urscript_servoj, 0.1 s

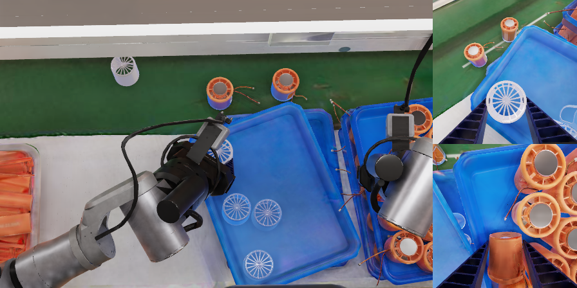R joints -43 -71 42 -127 -54 90 -24, 352 -291 165, 32 -16 -93, -9 -99 13, 54. L joints -34 36 -44 -119 22 70 58, 407 19 138, 55 -39 -73, -58 -82 0, 53. Camera 141 29 1126, 28 -1 -96, -2 -100 0
servoj([-0.7484, -1.2332, 0.7309, -2.2182, -0.9342, 1.5750, -0.4189]) # right
rq_move(123) # right
servoj([-0.5982, 0.6349, -0.7736, -2.0785, 0.3921, 1.2131, 1.0073]) # left
rq_move(125) # left

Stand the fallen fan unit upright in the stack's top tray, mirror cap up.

servoj([-0.7479, -1.2354, 0.7388, -2.2149, -0.9301, 1.5660, -0.4185]) # right
rq_move(171) # right
servoj([-0.5708, 0.6089, -0.8104, -1.9897, 0.3456, 1.1352, 1.0200]) # left
rq_move(161) # left
